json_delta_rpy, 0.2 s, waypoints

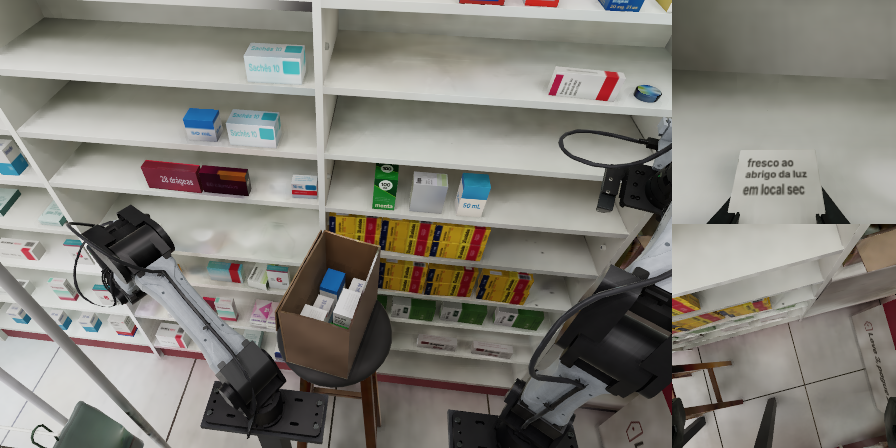R 259 -347 406, 45 -11 -89, -25 -97 -1, 98. L 413 603 55, 97 7 -25, 8 -100 3, 27. Camera -265 55 886, 68 8 -73, 12 -99 0

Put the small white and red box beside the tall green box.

{"right": {"position": {"x": 0.2, "y": 0.1, "z": -0.2}, "rotation": {"roll": 0.0, "pitch": 0.0, "yaw": -0.1}}, "left": {"position": {"x": -1.0, "y": -0.1, "z": 12.1}, "rotation": {"roll": 0.4, "pitch": -0.3, "yaw": 0.0}, "grip": 0.24}}
